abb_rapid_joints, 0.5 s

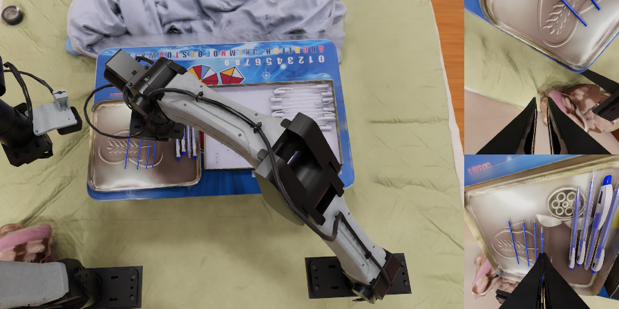R joints 51 139 122 -61 -8 55, 312 140 40, 2 24 -97, -6 -97 -24, 2. L joints 15 94 69 -66 0 75, 270 349 89, -1 0 -100, -86 -50 1, 18. Camera 51 3 715, 30 -4 -95, -5 -100 3
T_ROB_R: MoveAbsJ [50.6,139.0,121.9,-61.4,-7.9,55.1], vmax, fine, tool0;
T_ROB_R: g_MoveTo 1.5;
T_ROB_L: MoveAbsJ [15.4,93.6,68.6,-65.9,-0.1,75.1], vmax, fine, tool0;
T_ROB_L: g_MoveTo 18.0;

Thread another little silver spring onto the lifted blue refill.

T_ROB_R: MoveAbsJ [50.7,139.1,120.8,-60.2,-6.8,55.4], vmax, fine, tool0;
T_ROB_R: g_MoveTo 0.0;
T_ROB_L: MoveAbsJ [15.4,93.7,68.8,-65.9,-0.1,75.1], vmax, fine, tool0;
T_ROB_L: g_MoveTo 18.8;
